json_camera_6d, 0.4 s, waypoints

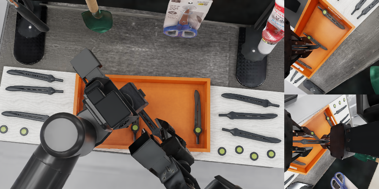R 27 81 842, -29 -52 81, 76 -63 -13, 32. L -16 27 869, 21 5 98, 77 -63 -13, 13. Camera 950, 0 -21 -98
{"right": {"position": [0.027, 0.081, 0.842], "rotation": [-0.578, -0.578, -0.576, 0.764, -0.631, -0.134], "gripper": 0.032}, "left": {"position": [-0.016, 0.027, 0.869], "rotation": [-0.609, -0.776, 0.165, 0.766, -0.630, -0.133], "gripper": 0.013}}

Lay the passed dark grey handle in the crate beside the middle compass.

{"right": {"position": [0.015, 0.065, 0.859], "rotation": [-0.578, -0.575, -0.578, 0.762, -0.634, -0.132], "gripper": 0.031}, "left": {"position": [-0.016, 0.026, 0.869], "rotation": [-0.608, -0.777, 0.163, 0.767, -0.628, -0.134], "gripper": 0.000}}
